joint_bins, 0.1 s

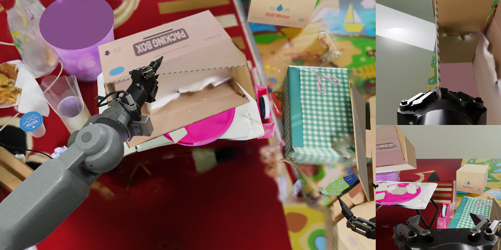R joints -102 76 77 110 23 -7 -51, 322 -439 371, 92 23 -31, 24 -97 -1, 96. L joints 21 -54 22 -101 25 27 14, 662 4 505, 86 -46 -22, -32 -17 -93, 4. Camera 101 -5 1246, 45 -5 -89, -10 -99 0

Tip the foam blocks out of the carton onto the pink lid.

128 128 128 128 128 128 128 255 136 135 115 112 116 134 145 0
